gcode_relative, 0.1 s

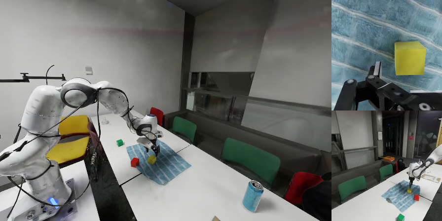R 574 -97 91, -1 1 -100, -25 97 1, 88. Camera 158 -706 708, 64 70 -31, 74 -67 3

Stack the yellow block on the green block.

G91 G1 X2.5 Y1.1 Z-8.7
